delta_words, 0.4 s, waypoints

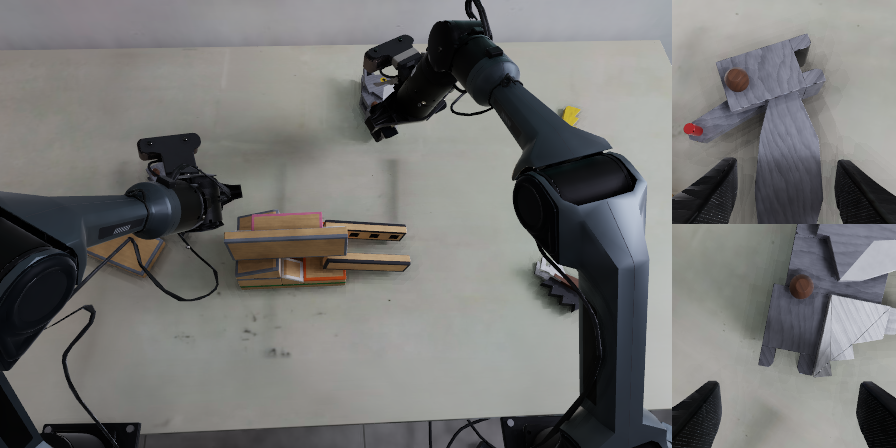R 115 653 506, -22 96 18, 82 8 56, 72. L -229 679 373, -35 81 47, 92 21 32, 55. Camera 717, 2 90 44, 100 -2 0

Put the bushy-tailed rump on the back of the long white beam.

R right 5 up 4 away 4 cw 1 open 2 L left 3 down 13 away 5 tipright 1 open 1
